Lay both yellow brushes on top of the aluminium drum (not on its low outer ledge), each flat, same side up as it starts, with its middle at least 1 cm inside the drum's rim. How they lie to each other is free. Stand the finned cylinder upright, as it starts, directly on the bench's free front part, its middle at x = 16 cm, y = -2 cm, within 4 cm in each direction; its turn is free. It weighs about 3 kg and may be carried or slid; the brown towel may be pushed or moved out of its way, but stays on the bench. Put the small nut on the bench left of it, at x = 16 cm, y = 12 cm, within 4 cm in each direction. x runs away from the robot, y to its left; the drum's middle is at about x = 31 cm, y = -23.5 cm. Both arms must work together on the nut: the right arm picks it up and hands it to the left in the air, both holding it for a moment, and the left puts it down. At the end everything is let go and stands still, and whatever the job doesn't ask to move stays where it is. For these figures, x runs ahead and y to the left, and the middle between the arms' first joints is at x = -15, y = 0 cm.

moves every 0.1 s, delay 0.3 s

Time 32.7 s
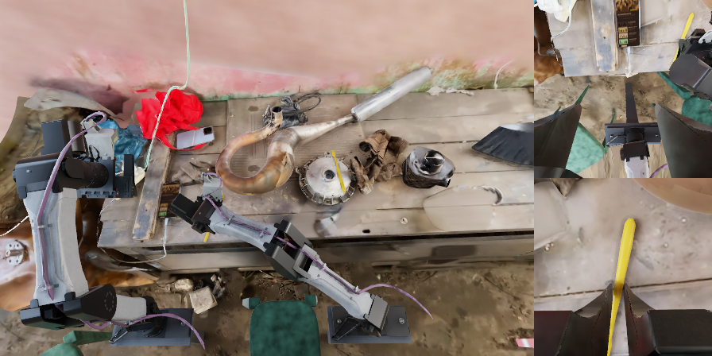C559 R451745361503575566600503491013 L402672347501588548600501497087

R559439507504496508490
R568456508503495504490
R570468506501493500490
R567470503501492500490
R564468503502491501490
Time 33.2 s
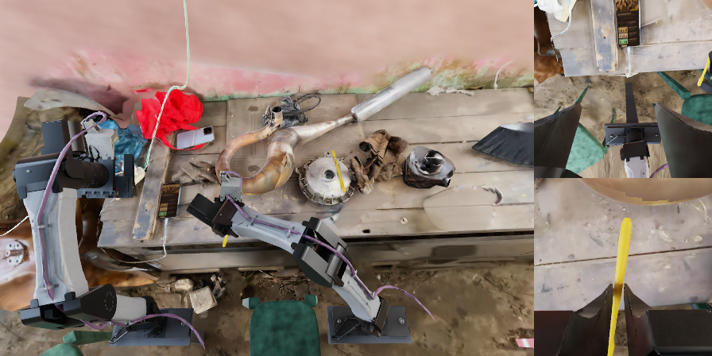C559 R470731356501575566600505492012 L402672347501588548600501497087

R564466504503491502490
R564467505503491501490
R563471511502490501490
R561474516502489500490
R553478530502488500490
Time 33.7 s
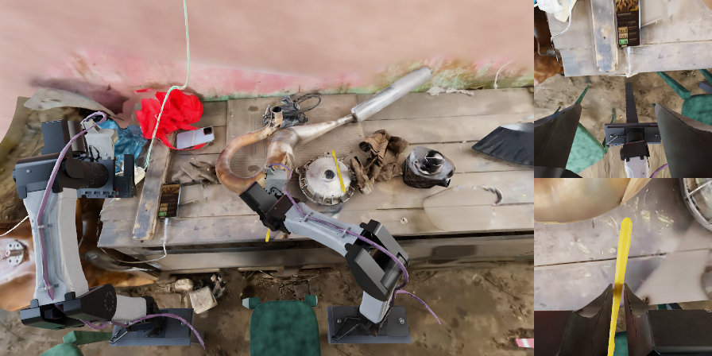C559 R503727358502576565600503494012 L402672347501588548600501497087

R544481541503487500490
R528486555503486500490
R517489564502486499490
R505490574503486499490
R501485578505486500490
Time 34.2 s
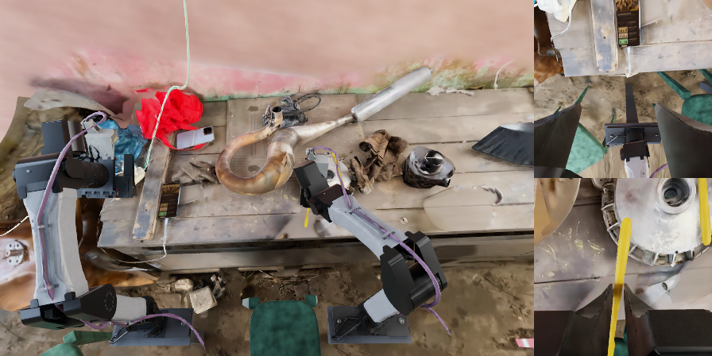C559 R534724371502577564600501495012 L402672347501588548600501497087

R498487566507488501490
R497492553507489501490
R493497531506491502490
R490498519506493502490
R489494512506494502490
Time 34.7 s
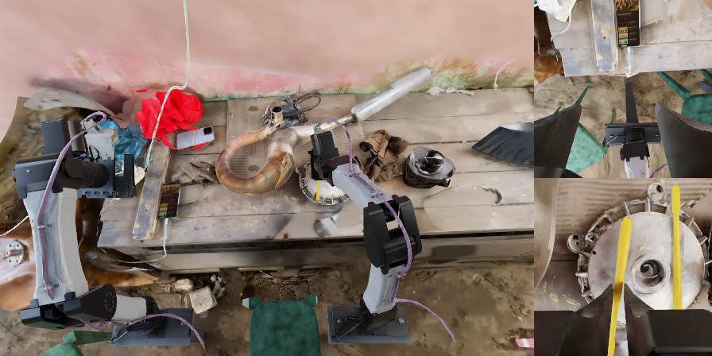C559 R540729394500579562600498502012 L402672347501588548600501497087

R491498507504495502490
R492499503502495501490
R492496503502496501490
R493496502501496501490
R492496502501496501490
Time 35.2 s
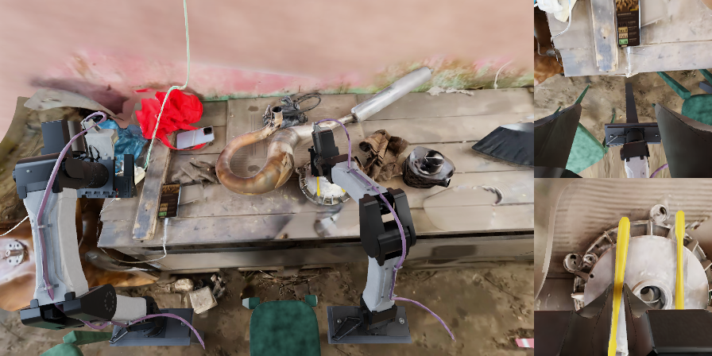C559 R540732400498576565600499505012 L402672347501588548600501497087

R492496502501496501490
R492496502501496501490
R494496503501496501490
R495496503501497501490
R495496503
R496496503
R498496503
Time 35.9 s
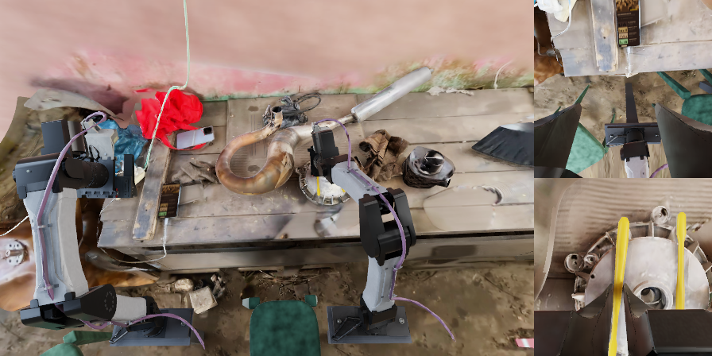C559 R539732400497576565600499507012 L402672347501588548600501497087

R498496503
R498496503
R499496502
R500496502
R501497502
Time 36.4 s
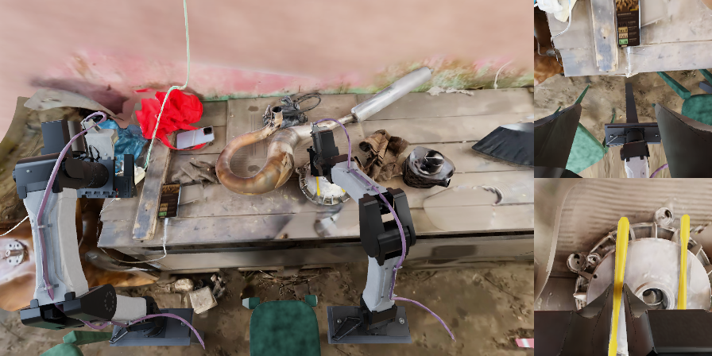C559 R539732400495576565600499509012 L402672347501588548600501497087

R501496502
R501497501501501500517
R501497501501501500517
R501498501501501500514
R501498500
R500498500
R500498500
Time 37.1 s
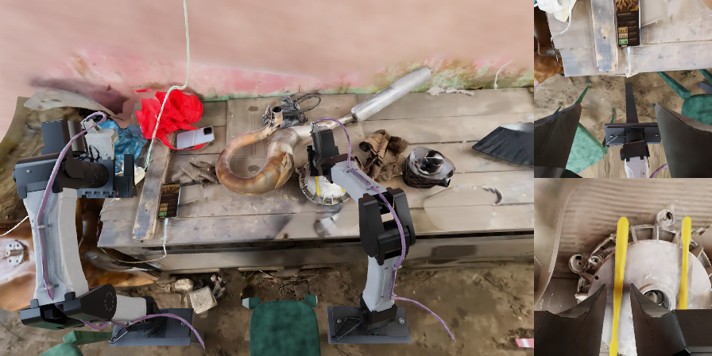C559 R538732400494576565600500509027 L402672347501588548600501497087

R501482498
R502468496
R516455487499500500500
R530443481500500500500
R546451475500499501507
R557466473499499500507
R560485464495497499507
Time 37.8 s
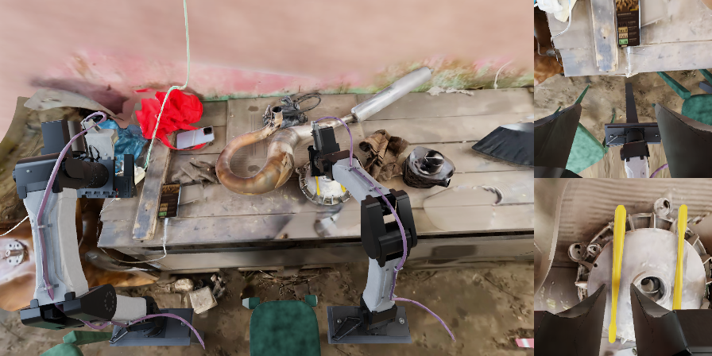C559 R540728396496580560600499509027 L402672347501588548600501497087

R559502454490495499500
R557506453489494499506
R557503455491494499505
R555501456492493499507
R555501455492493499500
